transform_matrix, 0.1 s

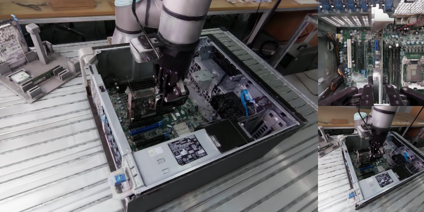R 453 -74 152, 0 0 -100, -100 0 0, 16. Camera 720 -272 494, -55 38 -75, 42 89 15
matrix: -0.004 -1.000 0.005 0.453 -1.000 0.004 0.004 -0.074 -0.004 -0.005 -1.000 0.152; gripper: 0.016

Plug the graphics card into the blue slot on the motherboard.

matrix: -0.003 -1.000 0.006 0.453 -1.000 0.003 0.003 -0.079 -0.003 -0.006 -1.000 0.135; gripper: 0.000
